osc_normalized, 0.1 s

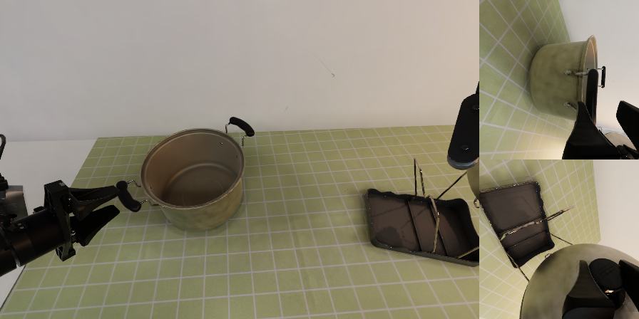R 308 -318 249, 53 -37 -76, 71 -30 64, 36. L 293 275 163, 73 -52 -43, 29 -33 90, 37. Camera 93 41 489, 66 2 -75, -1 -100 -4

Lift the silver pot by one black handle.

[0.000, 0.001, -0.075, 0.005, 0.032, 0.008, 1.00, 0.019, -0.017, -0.011, 0.004, -0.001, 0.006, 0.27]
